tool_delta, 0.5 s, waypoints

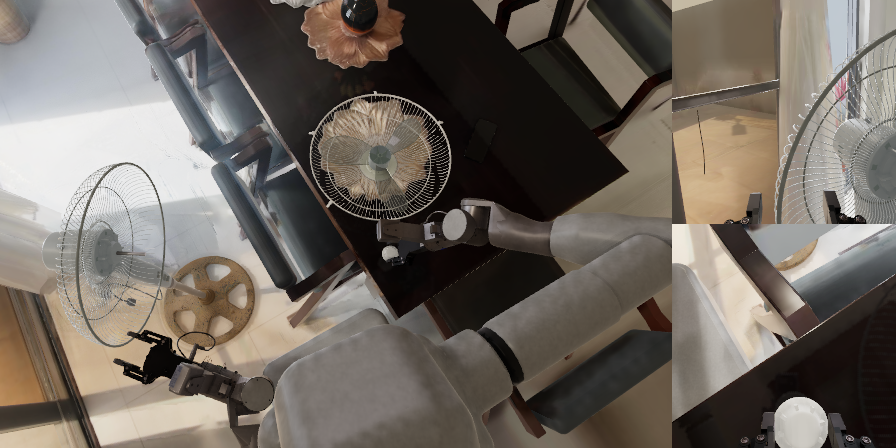R 143 1064 285, -50 87 2, 4 1 100, 39. L -394 848 37, -93 -14 34, 34 0 94, 45. Camera 1136, 0 95 32, 100 0 0

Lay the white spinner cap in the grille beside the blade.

R508543468492499511461 L500500500500500500501
